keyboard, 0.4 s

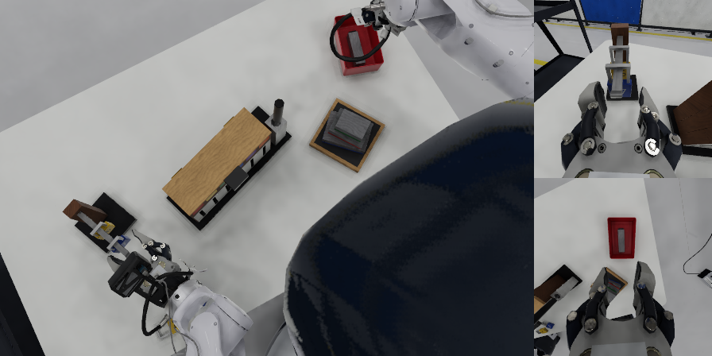R 205 816 454, -6 94 34, 99 1 16, 42. L -265 917 49, -76 21 61, 63 0 78, 54. Camera 1023, 0 98 19, 100 0 0

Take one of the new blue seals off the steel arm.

R> x1 L> a4 w2 x42
